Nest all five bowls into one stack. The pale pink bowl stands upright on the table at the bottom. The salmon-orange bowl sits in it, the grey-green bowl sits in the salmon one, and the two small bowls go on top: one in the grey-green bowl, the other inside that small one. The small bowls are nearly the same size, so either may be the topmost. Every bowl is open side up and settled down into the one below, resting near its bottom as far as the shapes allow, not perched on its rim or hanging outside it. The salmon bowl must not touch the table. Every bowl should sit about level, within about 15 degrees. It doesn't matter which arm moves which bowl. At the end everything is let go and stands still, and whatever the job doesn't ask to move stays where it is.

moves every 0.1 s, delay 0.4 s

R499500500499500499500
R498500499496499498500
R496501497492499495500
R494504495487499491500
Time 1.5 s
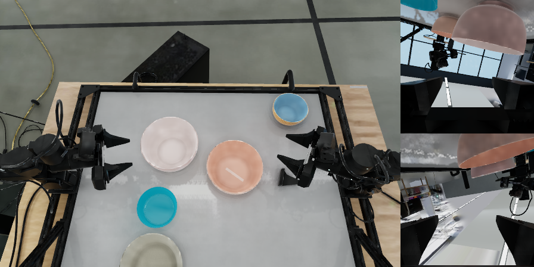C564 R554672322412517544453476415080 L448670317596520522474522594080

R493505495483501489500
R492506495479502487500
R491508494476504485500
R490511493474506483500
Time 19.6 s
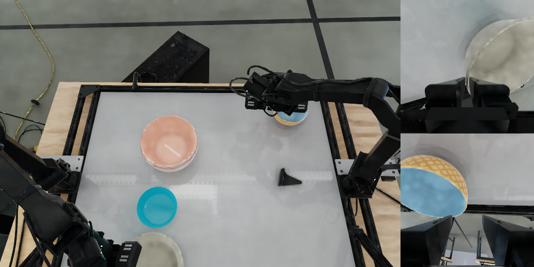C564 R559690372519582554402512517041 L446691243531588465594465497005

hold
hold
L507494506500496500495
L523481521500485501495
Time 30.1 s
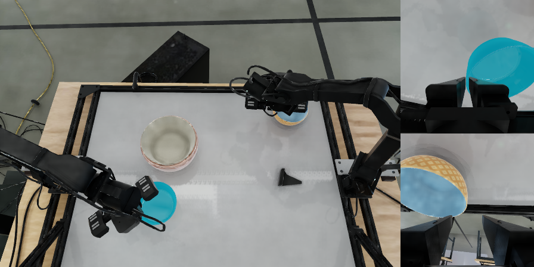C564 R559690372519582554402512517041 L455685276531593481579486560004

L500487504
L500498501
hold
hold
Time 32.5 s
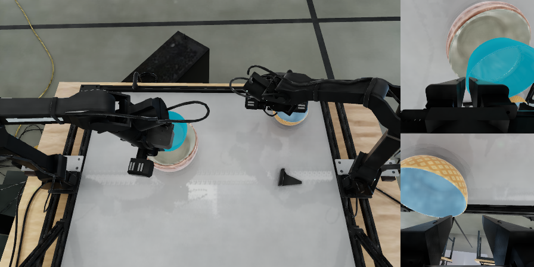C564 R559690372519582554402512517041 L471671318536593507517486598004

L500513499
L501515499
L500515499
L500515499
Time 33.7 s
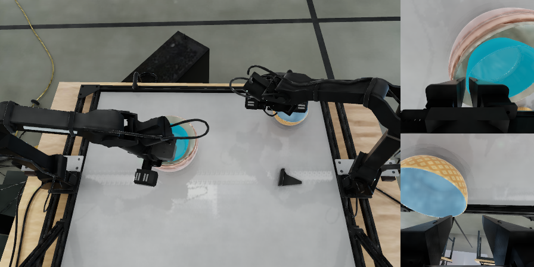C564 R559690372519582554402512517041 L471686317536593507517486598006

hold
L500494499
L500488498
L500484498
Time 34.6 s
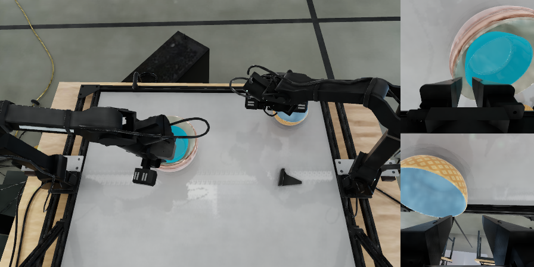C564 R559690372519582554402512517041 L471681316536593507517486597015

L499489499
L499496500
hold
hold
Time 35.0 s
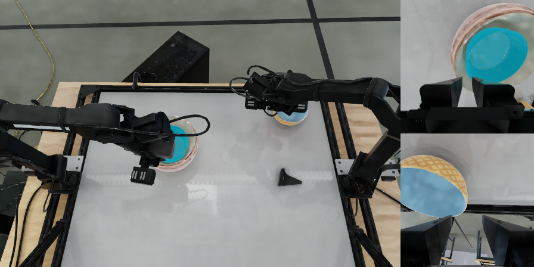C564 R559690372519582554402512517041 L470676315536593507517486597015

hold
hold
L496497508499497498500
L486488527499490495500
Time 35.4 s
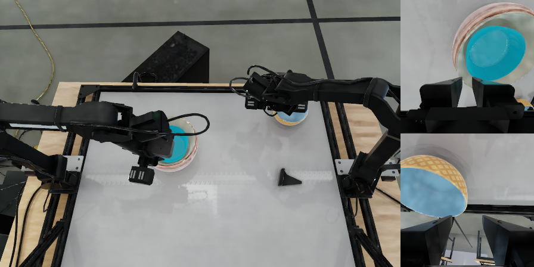C564 R559690372519582554402512517041 L470675315536593507517486597015

L470480547500482491500
L457475557501477489500
L450478553502476489500
L454482540503479490500
L468490524502486494500
L486496509501494498500
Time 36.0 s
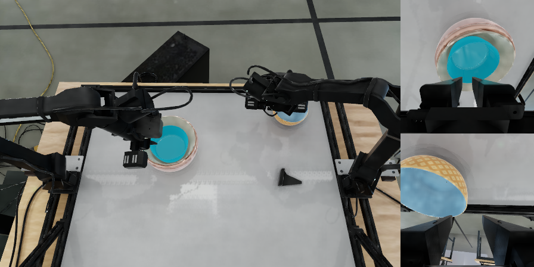C564 R559690372519582554402512517041 L460668332543589517493485599015

L497499501
hold
hold
hold
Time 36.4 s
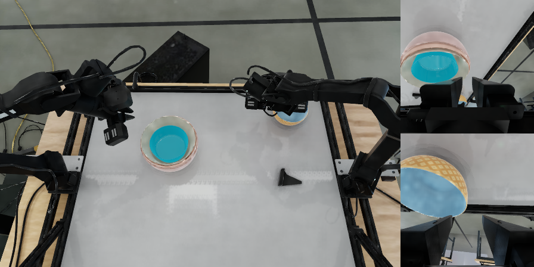C564 R559690372519582554402512517041 L447663343547584528472484595015

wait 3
R500506500
R501512500
R502515500
R502515501
R502516501
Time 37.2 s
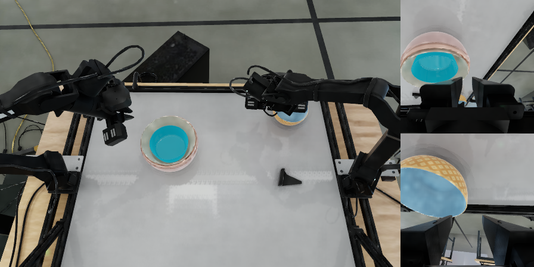C564 R559691372519582554402512517041 L447663342547584528472484595015

R502515501
R501511500
R500505500500500500460
R500501500500500500460
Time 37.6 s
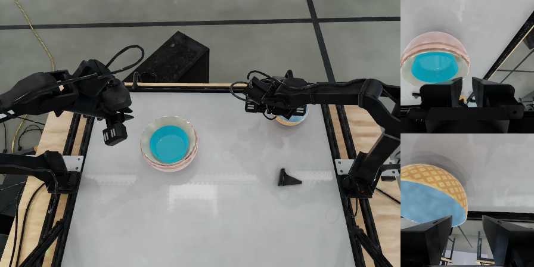C564 R560697372519582554402512517041 L447663342547584528472484595015

R500500500500500500472
R500500500500500501492
R500500500500500500495
R500500500500500500495
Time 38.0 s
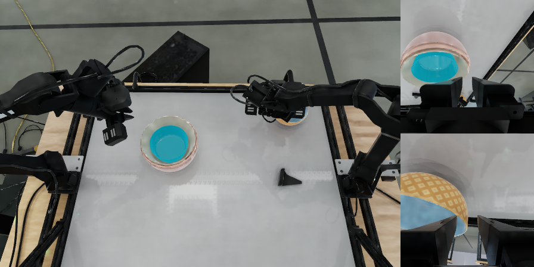C564 R560700372519582554402512517008 L447663342547584528472484595015

R499500500500499500495
R500495500
R501488500
R499483500
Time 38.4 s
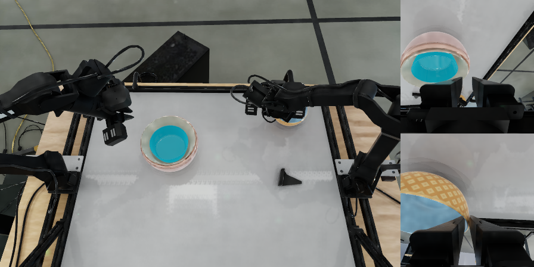C564 R560700372519582554402512517005 L447663342547584528472484595015

R499484500
R500487500
R499487500
R500486500
R500484499
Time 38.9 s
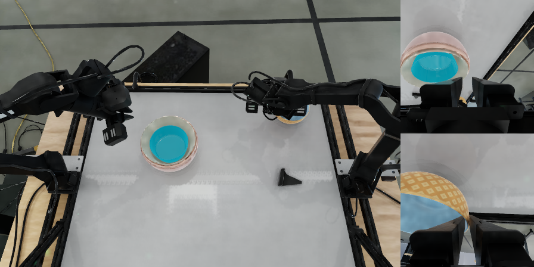C564 R560695372519582554402512516005 L447663342547584528472484595015

R500484500
R499487500
R500493500
R500497500
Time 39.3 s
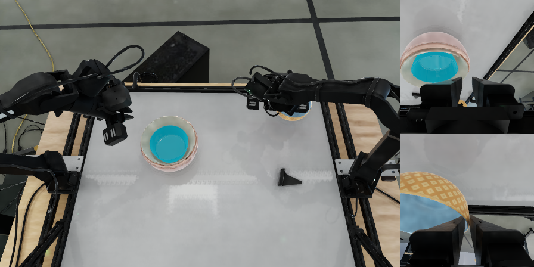C564 R560689372519582554402512517005 L447663342547584528472484595015

hold
hold
hold
hold
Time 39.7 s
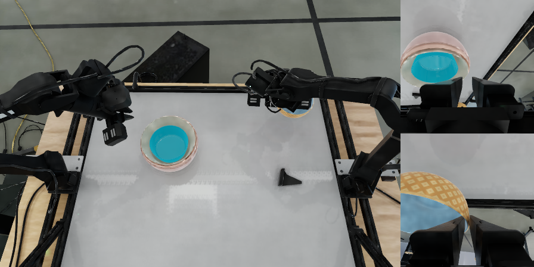C564 R560686372519582554402512517005 L447663342547584528472484595015

R496499500499499500495
R484496499499494500495
R470494498499487500495
R455490495498480500495
R441486491498475500495
R431483486499470500495
R425482479500466499495
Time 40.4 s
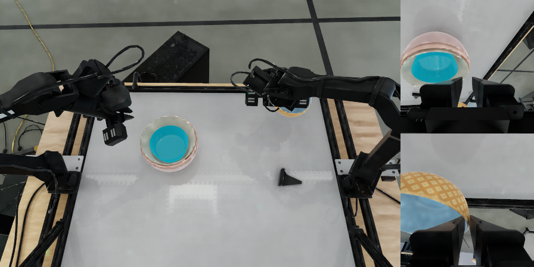C564 R554685372515583554401512508005 L447663342547584528472484595015

R421478472501463500495
R420477463502461500495
R421476455504459500495
R425476449506460501495
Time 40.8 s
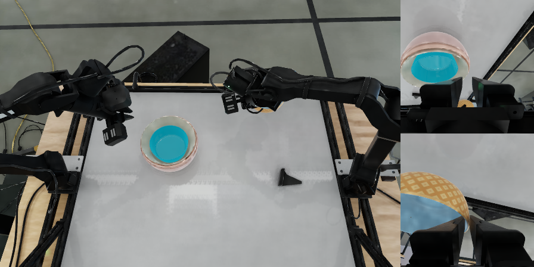C564 R528679367492584554406512468005 L447663342547584528472484595015

R432476445507461501495
R440477443508464502495
R448477444508467503495
R459482448507471503495
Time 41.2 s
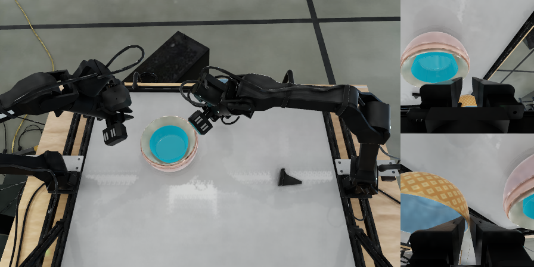C564 R496670349463582544437513423005 L447663342547584528472484595015

R468484456507476503495
R479489466505483502495
R488493481503490502495
R496498492501496501495
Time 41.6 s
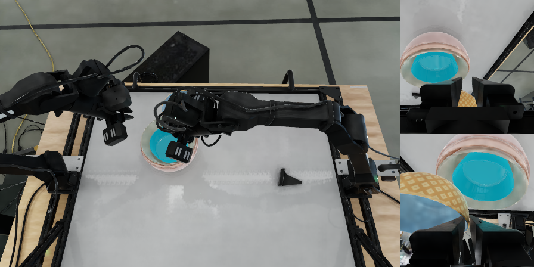C564 R474662327442576529479520404005 L447663342547584528472484595015

R499500499
hold
hold
hold
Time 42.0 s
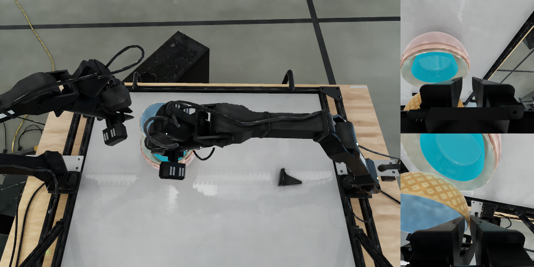C564 R468659317436574521494523403005 L447663342547584528472484595015

hold
R501506500500500498495
R501511499499500497495
R501516499498500496495
R501516499498500496495
R501515498498500496495
R502515498498500496495
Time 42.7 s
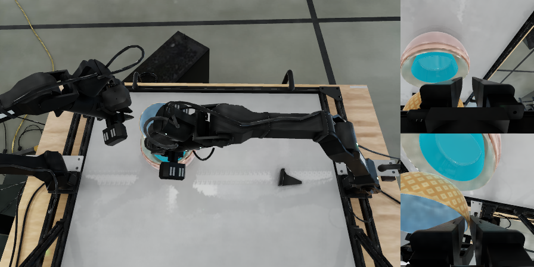C564 R468661317437575521495523403005 L447663342547584528472484595015

R501515499498500497495
R501516498498500496495
R501515498497500498495
R500515500496500500495
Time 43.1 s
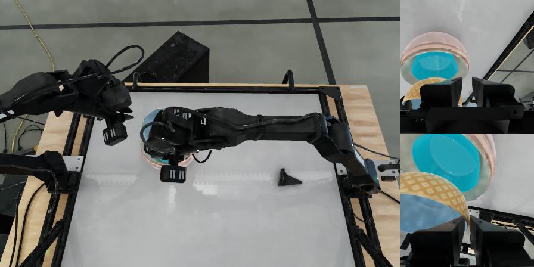C564 R469667317441579520496521402005 L447663342547584528472484595015

R500516501496500500495
R499515500496499500495
R500513500496500500495
R500512500497500500495
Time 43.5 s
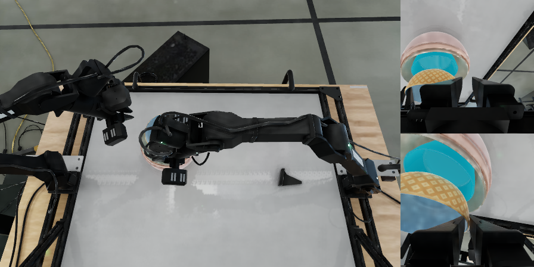C564 R469673316444581517496518402005 L447663342547584528472484595015

R500507500
R500503501499500500514
R501501500499500500511
R500500500500500500508
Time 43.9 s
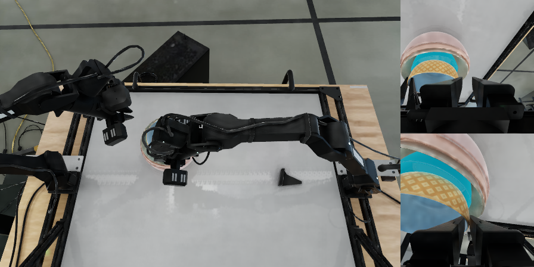C564 R469678316444582512496512401005 L447663342547584528472484595015

hold
hold
hold
R501495499502500499500
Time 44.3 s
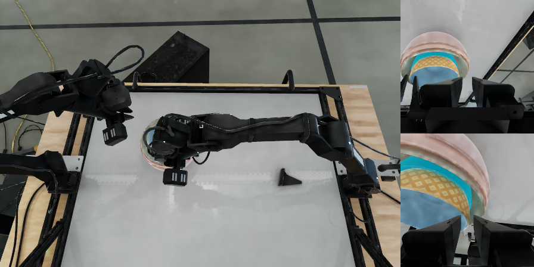C564 R469679317443581512496512401015 L447663342547584528472484595015

R501489500504500499500
R500485499505500500500
R500485499506500500500
R500488499504500500500
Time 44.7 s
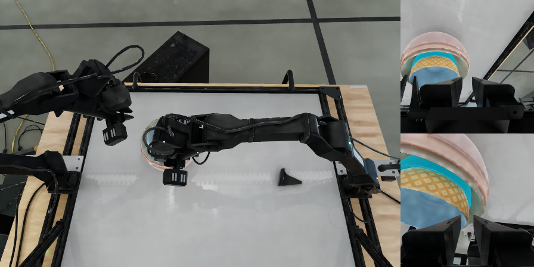C564 R469678317444582512496512401015 L447663342547584528472484595015

R501489498504500500500
R501488499505501500500
R500491499504500500500
R500496499
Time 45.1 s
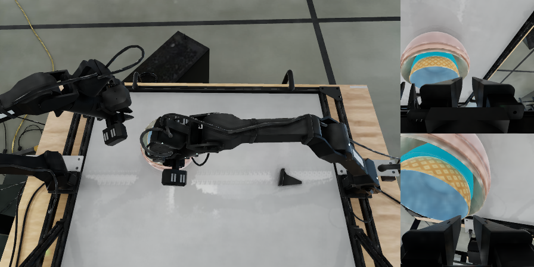C564 R469672316444581518496520402015 L447663342547584528472484595015

hold
hold
hold
hold
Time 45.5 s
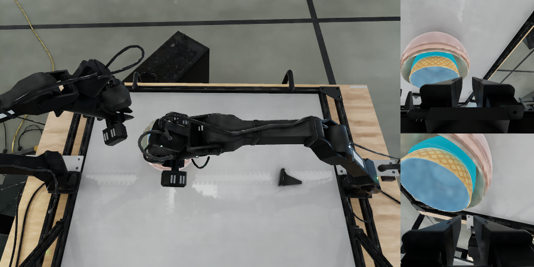C564 R469669316444580522496524403015 L447663342547584528472484595015

R504498499499500499500
R516490495497499499500
R532481489495496498500
R546477486494495497500
R555476484493494497500
R560480483493495497500
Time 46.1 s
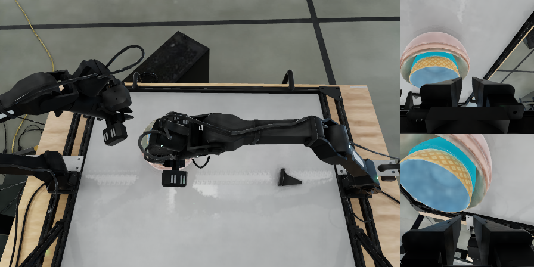C564 R472668315445581520497523403015 L447663342547584528472484595015

R557485483493495497500
R548491487494496497500
R531495493496498498500
R513499497
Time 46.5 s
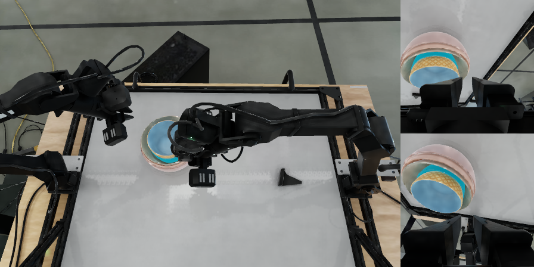C564 R492658309446584508504513401015 L447663342547584528472484595015

R503500499
hold
hold
hold
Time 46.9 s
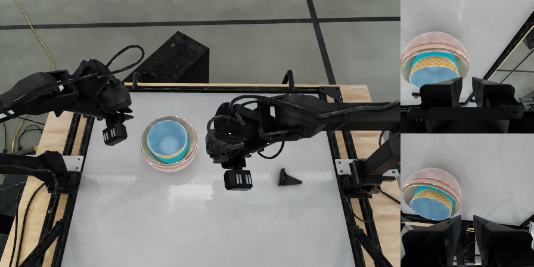C564 R506655305448586502508507401015 L447663342547584528472484595015

hold
hold
hold
hold
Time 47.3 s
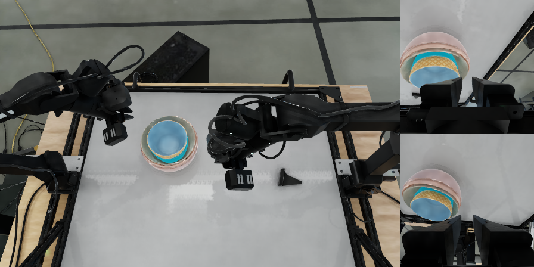C564 R506655305449586502508507401015 L447663342547584528472484595015

hold
hold
hold
hold
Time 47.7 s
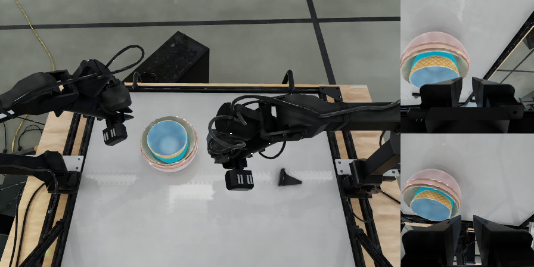C564 R506655305449586501508507401015 L447663342547584528472484595015

hold
hold
hold
hold
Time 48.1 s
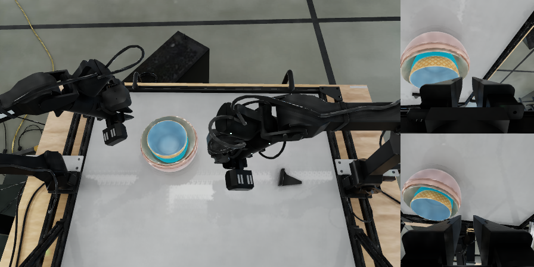C564 R506655305449586501508507401015 L447663342547584528472484595015

done
